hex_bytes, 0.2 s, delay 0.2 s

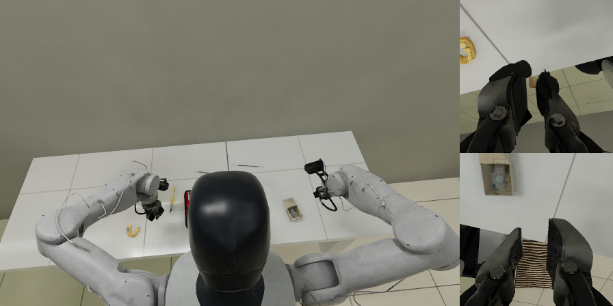R 344 1027 481, -9 96 26, 94 0 34, 21. L -353 1114 426, -2 99 -16, 96 -2 -29, 5. Camera 1234, -2 83 56, 100 3 0

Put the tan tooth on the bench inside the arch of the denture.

800800800800800800D457DA70F8517FB7E3793FFF
